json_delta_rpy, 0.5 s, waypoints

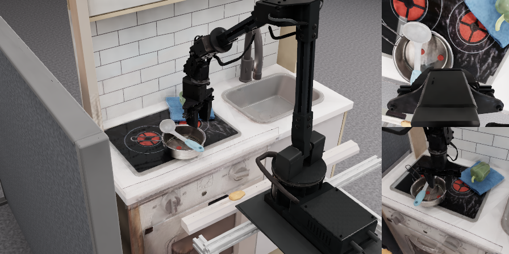R 265 42 70, 0 0 -100, 33 -94 0, 34. Camera -462 528 651, 69 -44 -57, -54 -84 0

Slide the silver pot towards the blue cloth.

{"arm": {"position": {"x": 2.5, "y": -4.0, "z": -7.1}, "rotation": {"roll": 0.0, "pitch": 0.1, "yaw": 1.0}, "grip": 0.63}}
